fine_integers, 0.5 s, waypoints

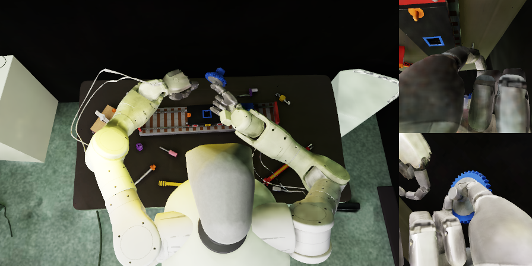R 553 -24 237, 74 61 28, -22 -17 96, 17, tips -29 -84 196, -26 -106 196, -15 -76 99, 4 -80 92, 22 -87 79. L 584 61 142, 14 -39 -91, 64 -66 38, 0, tips -26 100 185, -28 105 185, -12 79 97, 5 80 91, 24 86 80. Camera 3 52 1301, 32 -1 -95, -7 -100 -1
55335,-2380,23744,6640,14163,18798,1739,-2939,-8372,19636,-2626,-10571,19634,-1544,-7562,9949,374,-8019,9218,2206,-8714,7905,58442,6119,14232,25363,9786,-191,0,-2601,10002,18509,-2753,10458,18501,-1224,7912,9740,528,8026,9117,2449,8561,8035

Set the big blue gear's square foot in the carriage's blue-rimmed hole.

54125,-1697,23773,11319,12667,19392,0,-2950,-8326,19659,-2632,-10583,19639,-1542,-7559,9952,376,-8016,9220,2206,-8714,7905,58443,6118,14235,25368,9764,-192,0,-2594,9997,18515,-2750,10448,18493,-1222,7908,9744,529,8026,9117,2449,8561,8035
